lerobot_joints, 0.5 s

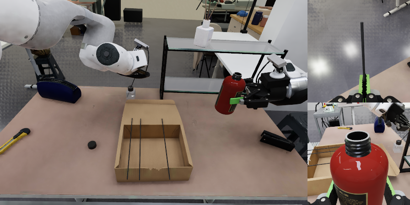R joints 44 -27 -54 -147 60 111 -123, 421 -262 221, 9 97 -24, 100 -9 0, 70. L joints -17 23 -4 -102 96 175 -78, 710 81 147, 80 -21 -56, -40 -88 -24, 2. Camera -54 20 554, 78 -3 -62, 0 -100 4
{"right_j1.pos": 43.8, "right_j2.pos": -27.5, "right_j3.pos": -53.8, "right_j4.pos": -147.2, "right_j5.pos": 60.2, "right_j6.pos": 111.3, "right_j7.pos": -123.3, "right_grip.pos": 80, "left_j1.pos": -17.1, "left_j2.pos": 22.6, "left_j3.pos": -3.6, "left_j4.pos": -101.9, "left_j5.pos": 95.8, "left_j6.pos": 174.6, "left_j7.pos": -77.9, "left_grip.pos": 3}

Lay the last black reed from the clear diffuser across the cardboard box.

{"right_j1.pos": 43.8, "right_j2.pos": -27.5, "right_j3.pos": -53.8, "right_j4.pos": -147.2, "right_j5.pos": 60.2, "right_j6.pos": 111.3, "right_j7.pos": -123.3, "right_grip.pos": 34, "left_j1.pos": -17.0, "left_j2.pos": 21.4, "left_j3.pos": -3.8, "left_j4.pos": -100.8, "left_j5.pos": 94.7, "left_j6.pos": 175.6, "left_j7.pos": -78.0, "left_grip.pos": 0}
